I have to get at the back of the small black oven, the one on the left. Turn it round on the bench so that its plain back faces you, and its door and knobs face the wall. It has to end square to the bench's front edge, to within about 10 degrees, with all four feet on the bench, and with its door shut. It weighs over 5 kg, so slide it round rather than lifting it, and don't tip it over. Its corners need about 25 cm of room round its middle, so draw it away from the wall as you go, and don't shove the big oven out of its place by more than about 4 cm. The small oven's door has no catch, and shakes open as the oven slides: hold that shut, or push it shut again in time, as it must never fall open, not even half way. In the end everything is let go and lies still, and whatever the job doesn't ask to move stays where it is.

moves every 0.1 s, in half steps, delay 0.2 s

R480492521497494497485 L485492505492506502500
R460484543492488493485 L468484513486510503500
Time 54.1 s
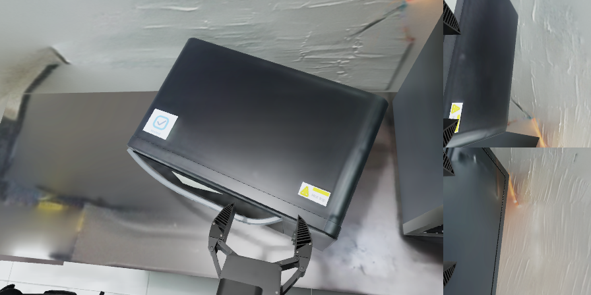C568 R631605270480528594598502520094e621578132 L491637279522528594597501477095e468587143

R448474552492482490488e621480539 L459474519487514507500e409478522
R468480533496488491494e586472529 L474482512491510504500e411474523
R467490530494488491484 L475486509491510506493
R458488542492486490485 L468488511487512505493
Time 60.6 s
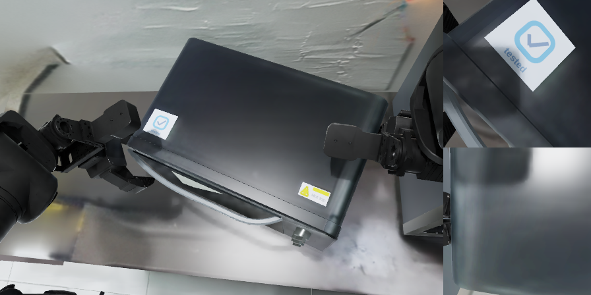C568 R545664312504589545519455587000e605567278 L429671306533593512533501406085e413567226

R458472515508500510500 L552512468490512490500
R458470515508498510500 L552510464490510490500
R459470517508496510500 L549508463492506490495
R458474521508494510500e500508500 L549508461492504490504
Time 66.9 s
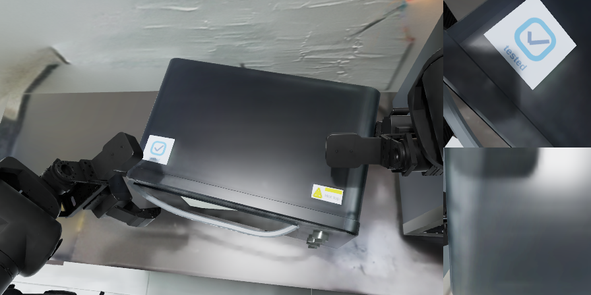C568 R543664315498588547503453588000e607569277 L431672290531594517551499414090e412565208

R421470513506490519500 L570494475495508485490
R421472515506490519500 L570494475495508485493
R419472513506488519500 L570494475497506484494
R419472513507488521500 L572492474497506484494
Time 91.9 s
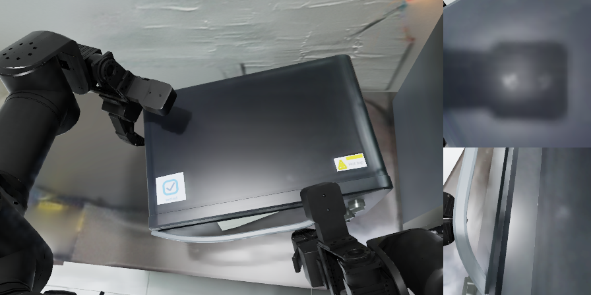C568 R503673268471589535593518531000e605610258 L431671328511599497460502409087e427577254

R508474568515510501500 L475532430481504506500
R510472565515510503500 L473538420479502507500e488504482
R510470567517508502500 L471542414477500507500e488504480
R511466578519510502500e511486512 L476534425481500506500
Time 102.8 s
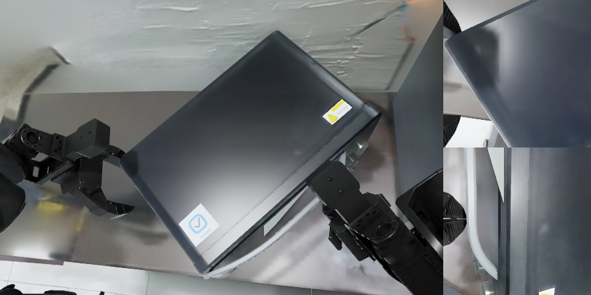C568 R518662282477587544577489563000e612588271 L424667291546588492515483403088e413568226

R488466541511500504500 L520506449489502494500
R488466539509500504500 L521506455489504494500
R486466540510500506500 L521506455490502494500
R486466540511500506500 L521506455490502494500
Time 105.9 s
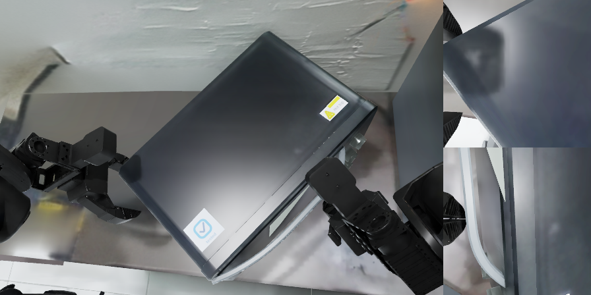C568 R519669282480589541578489562000e611590271 L426671289545589493516485402084e413568225

R499524516500500500500 L515506486495504497500
R489502517502500502500 L526506476493506495500
R483490518505500503500e495510495 L531506471492508493500
R481482525507502505500e497510495 L536502466490510492500
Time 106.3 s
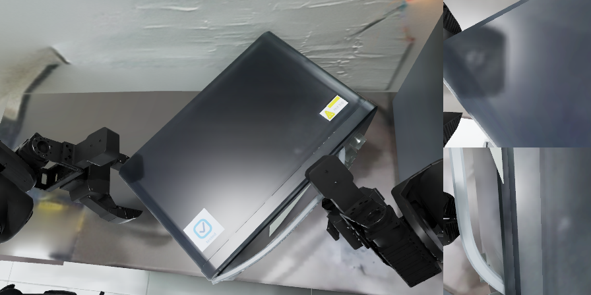C568 R518673285479589541578489562000e610591270 L427671289545589493516484403085e413568225

R478470531510504508500 L541502463490512490500
R475460538512504510500 L548504457487514488500
R478460540510502508500 L548502457489510488500
R478460540510500508500 L546500459491508488500
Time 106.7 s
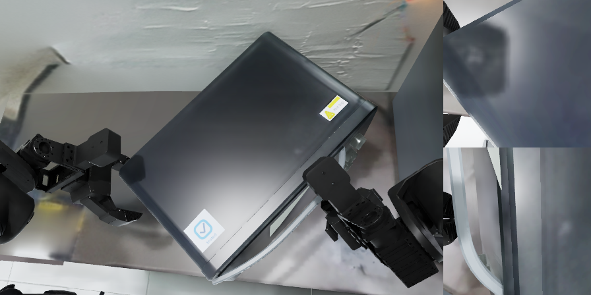C568 R518673285480589542577488562000e610592270 L427671288545589492516483403088e413568225

R480460539510498506500 L562502446489508486500
R479462537510498506500 L553502452489506488500
R481464537510498506500e500496502 L580500434486508483500e495492478
R481466537508498507500e502498500 L568502434486508485500e496494482
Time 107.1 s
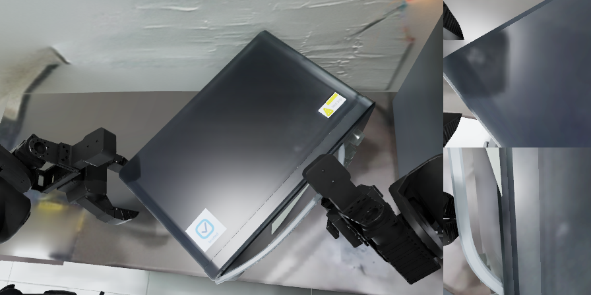C568 R518672286479588542576487564000e610591270 L427671288546589494518483403085e413568224

R481468537508498507500 L558502445489506486500
R477462546510496506500 L598504415485510479500e494490473
R480466541510498506500e500500500 L556504439489506488500
R481468535509498504500e502506498 L597506410483510479500e495488468
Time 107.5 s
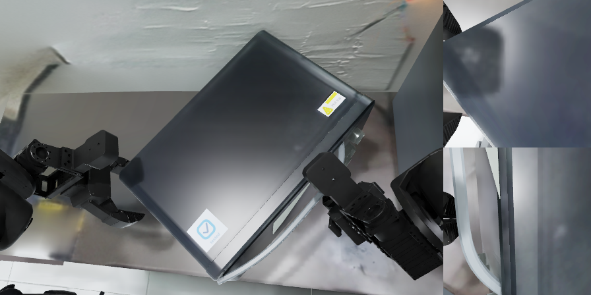C568 R519671288479589541573487567000e611590271 L424671290545589497523486404085e412566222

R480470533508498507500 L559508430485506487500
R482470530508498507500 L599510399481508479500e495488468
R479466537510498506500e497488505 L556506427485506487500
R481470535509496504500 L595514392479508480500e494488464
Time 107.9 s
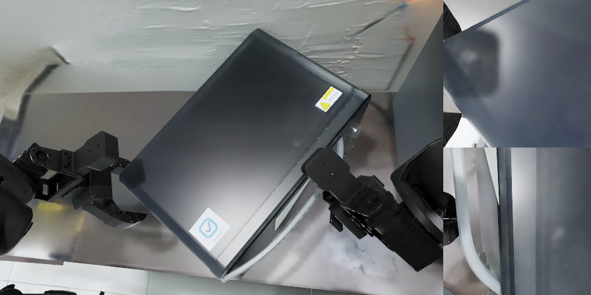C568 R519670289478589540570486570000e611591271 L427669289547588500525487404086e412565220

R481468535510498506500 L554512419483506487500
R480468531508500507500 L592518386477510480500e495490468
R480466533508500507500 L562518401479508486500e496492474
R482466532508498507500 L552510419483506487500
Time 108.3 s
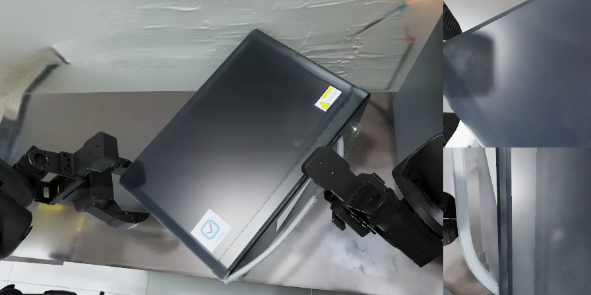C568 R520670290478589540568485572000e611590271 L428669289548588503528488405086e412565219

R482466530510500506500 L591524372473512481500e497490468
R500500500500500500500 L500500500500500500500
R500500500 L500500500500500500500
R498496502 L486498513
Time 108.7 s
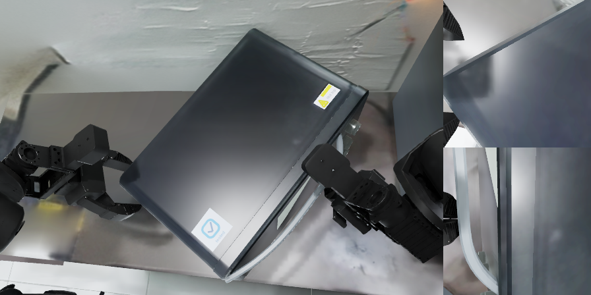C568 R520669290478589539567485573000e612589271 L428667290548588504528489405085e412565219

R500496502 L485494516
R500496502 L499498504
hold
hold
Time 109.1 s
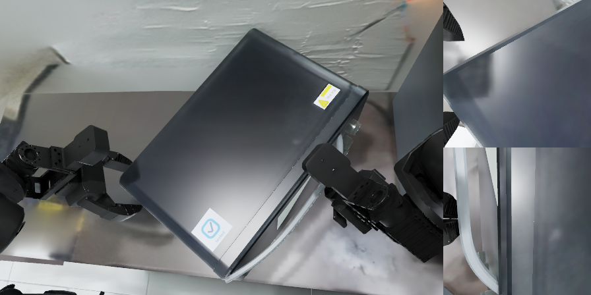C568 R520669290477589539567485573000e612589271 L427667291547588505529490405084e412565220

hold
R507502492 L499510488496502499500
R517508484 L501522475489504498500
R512522487498504498500 L508526463490504500500
R500536492493506495500 L512520463492502500500
R492520502496504499500 L521514465493502497500
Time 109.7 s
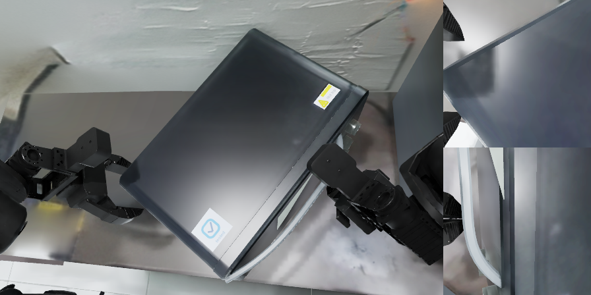C568 R521670290478589540569485571000e613590271 L428670287548588500527485405084e412565220

R489502504500500502500 L524512470493504497500
R488496509502500502500 L529508471493506495500
R486490513505500503500e495512495 L536506466492508491500
R483480516505500505500e497510495 L543504462490510490500
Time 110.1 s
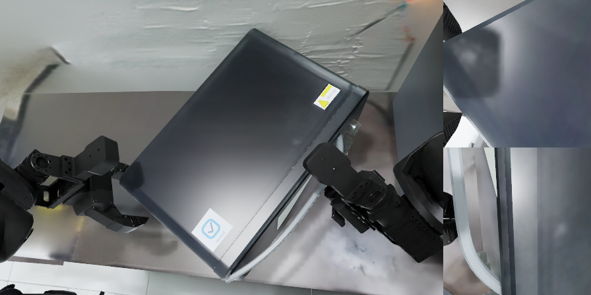C568 R520672291478589540569485570000e612591270 L429671286548588499527484405087e412565219

R478472519506502507500 L550504457487512488500
R480472521505500505500 L550502455489510488500
R482472522505498505500 L548498455491508488500
R482472522507498505500 L548498457491506488500
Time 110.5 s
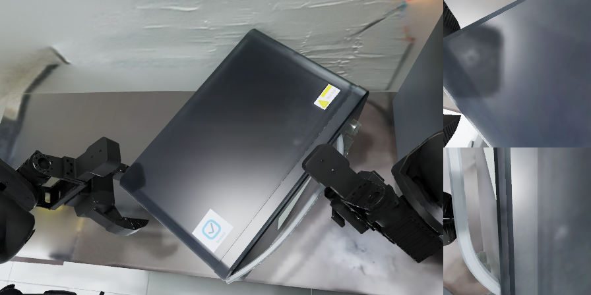C568 R520672291479589539568485571000e612592270 L430672284548588498527483405089e412565219

R482470522507498505500 L562500446491506486500e498492482
R483470524507496505500 L555502449491504488500
R483472524505496505500 L563504452491506488500
R483472526505496505500 L555502451491504488500
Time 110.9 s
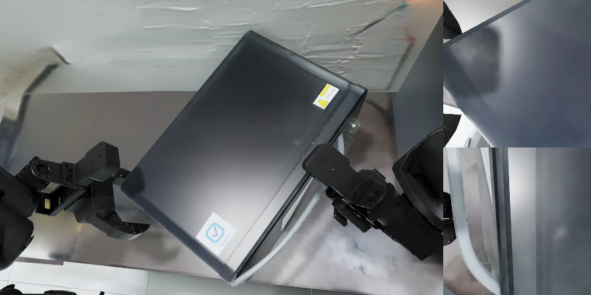C568 R521671291479590538566484574000e612591270 L431671282549587500530483406088e412564217

R481472527507498505500e498498500 L561500452491506486500
R483472526507498505500e498500500 L553500454491506488500
R481470527508498507500 L552500458491506488500
R482468529508498507500 L552498458493504487500
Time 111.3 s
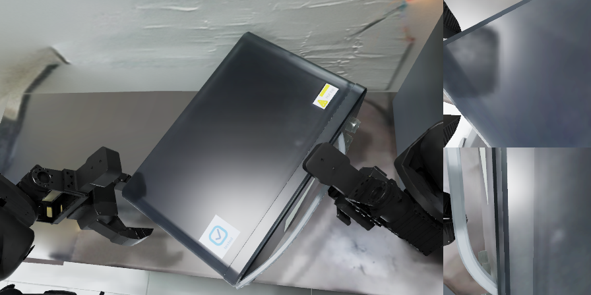C568 R522671291479590537563484576000e612590271 L432671280550587501533482407089e411562214

R482466529507498505500 L548494459494504489500
R482466530509498504500 L558492455491506488500
R482468530509498504500 L552492458493504487500
R480470529508498507500 L562494456493504485500
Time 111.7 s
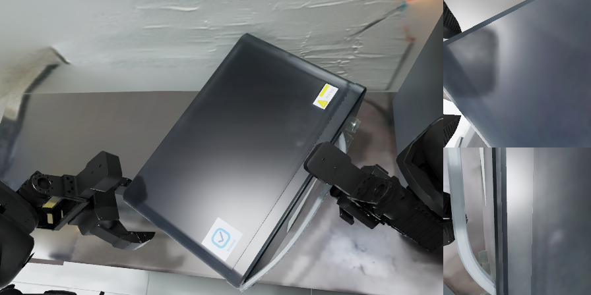C568 R522670291479591536560483578000e612589271 L433671278550587502535482408088e411561212

R480472529508496507500 L556498457493504487500
R472466533508496507500 L571498450490504484500e501496484
R480470529507498505500 L557498453491504488500
R473462535510498508500e495494503 L553498460493504487500
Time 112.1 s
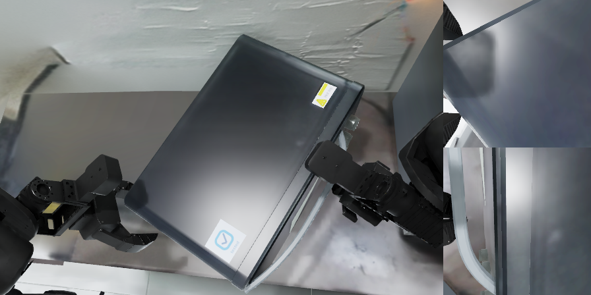C568 R523670292478591535557483580000e613588271 L434670276551586505539482410088e411560210

R476466530508496507500 L552498464493504487500
R474466530508498507500 L552498464493504487500
R474466532510498506500 L551496462494504489500
R474464532510498506500 L553494462494504489500
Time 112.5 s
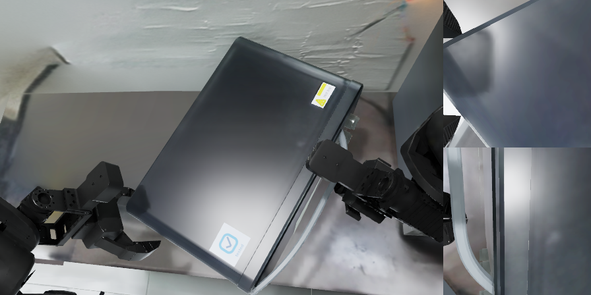C568 R524670292478592534553482583000e613587272 L436670274551586506542481411090e411559207

R474464532510498508500 L552492464493504487500
R466458540512496508500e489488506 L549492469495502487500
R469462537510496508500 L549492471496502489500
R468464533510498508500 L549492471496504489500
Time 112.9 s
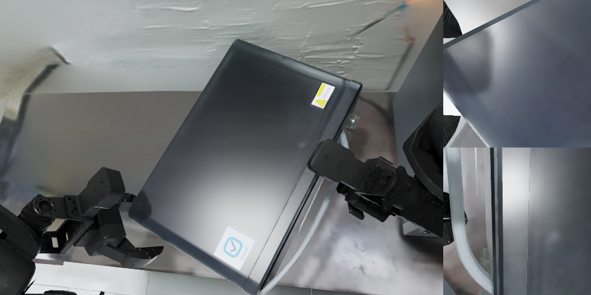C568 R525669293479592533550481584000e613586272 L438669271552585507545480413090e412557205

R461458537510496510500e489486506 L547492473496504489500
R466462534510496508500 L549492473497502488500
R467460530508498509500 L551492473497502488500
R467462530508496509500 L551492471495502487500
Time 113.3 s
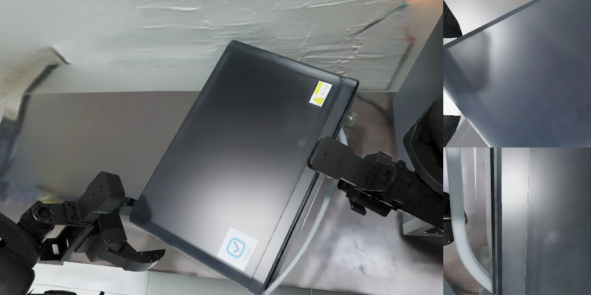C568 R525669295478592533547480586000e612585273 L438669270552585510548481414090e412556203

R467464530510496508500 L551492473495502487500
R466464530510498508500 L551494473496504489500
R465464528508496509500 L551492473496504489500
R467464528508496509500 L553492470495502487500
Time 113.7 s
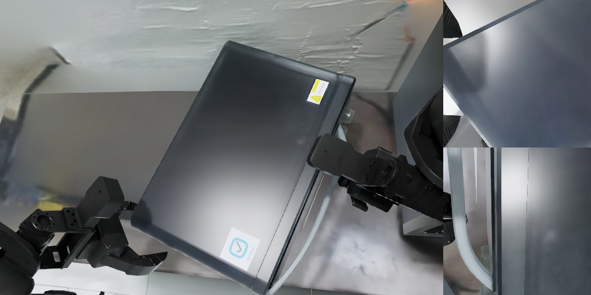C568 R525668296478592533545480587000e612584273 L439669269552585512550481416090e412555201

R467464526508496510500 L555492470495502487500
R457460530510494510500e491492504 L553490472497504486500
R463464526510496508500 L552490475497504486500
R463462526508498510500 L554492474497502486500
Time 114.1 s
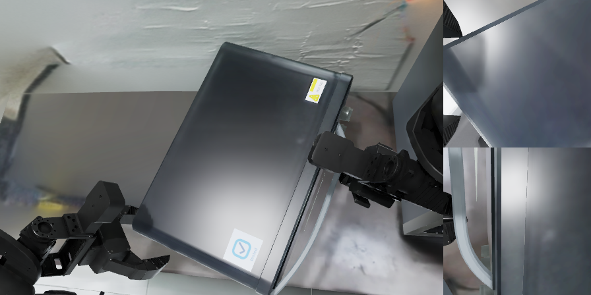C568 R526668297478592532540479589000e612583273 L440668267552584514553480418090e413554199

R455456528509496512500e489488506 L554492476497502488500
R461462527508496510500 L552490476496502489500
R460462525508496510500 L554488476495502487500
R460462525508494510500 L552486476497504486500
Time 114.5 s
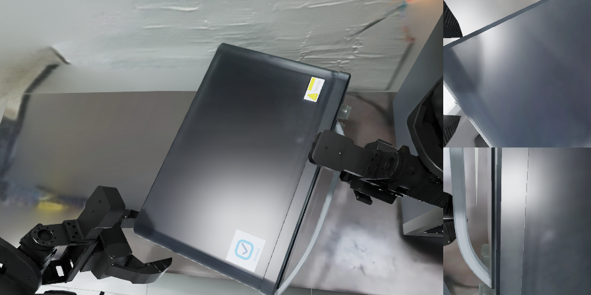C568 R526667298477592531538479590000e612582274 L441668265552584516556480420090e413553197

R451456527511494512500e485486507 L552488476497504486500
R456462524508494510500 L553490478497502486500
R458466521508494510500 L553488480497502488500
R445462522508492510500e481488506 L551488481499502488500
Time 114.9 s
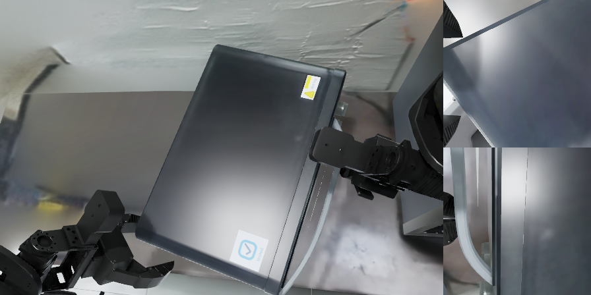C568 R526666300476592532536478591000e612581274 L443667264553583517558479422090e414552195

R453464518506494509500 L551486481499502486500
R456464514506494511500 L552486483499502486500
R444462514505490513500e485488505 L552486483497502488500
R452466512504492511500 L552486483499502488500
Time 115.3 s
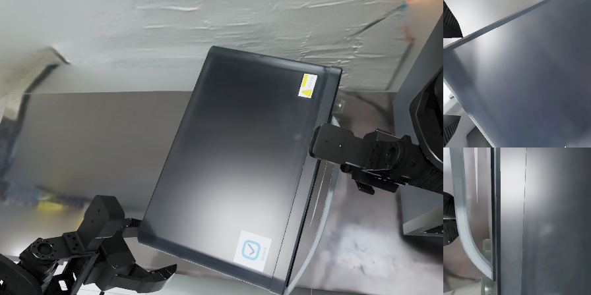C568 R526666302476592532532476592000e612580274 L444666262553583519561479424090e414551193

R453466510506494511500 L553488482499502488500
R455466508506492511500 L556488484499502486500
R457466507504492509500 L557488482497504486500
R444462506504488511500e485488505 L556486484499504488500
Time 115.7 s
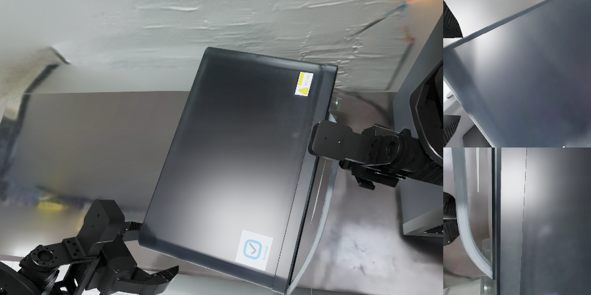C568 R526665304475591532530475592000e612579275 L444666261552582522564479426090e415550192

R450468507506490511500 L553482482499502488500
R450468507506492511500 L555482482499502486500
R452466504504492511500 L556484484499502486500
R438464505505488513500e485486505 L565480480499502484500
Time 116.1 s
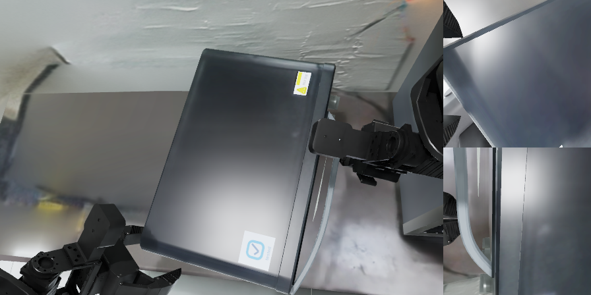C568 R526664305475592532526475593000e612578275 L445665260552582523566479428089e415549190

R448470505506490511500 L557482480499502486500
R429464503505486515500e481488506 L554486484499502488500
R422462500505484515500e479486507 L551486489499502488500
R421464496505484515500e477488507 L550486487499502488500
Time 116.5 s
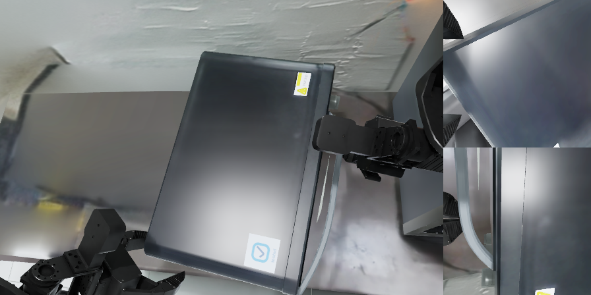C568 R527664307475592532523474594000e613577275 L447664259552581525568478430088e416548188

R418466491503484516500e477490505 L548484488499500488500
R436474487503486512500 L558480485501502485500
R388466481504476520500e463492508 L552484487501500487500
R411470476501480516500e473492506 L559484487501502485500
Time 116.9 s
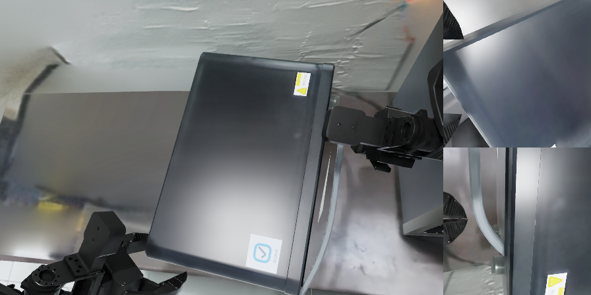C568 R528662311474590534520471594000e614576275 L448663258552581527571477433087e417547186

R431476476501484512500 L552486487499502488500
R383472462500476518500e459496507 L543484489500504490500
R409478456497482515500e469496507 L539480492500504490500
R430486460496486511500 L538484494500506490500
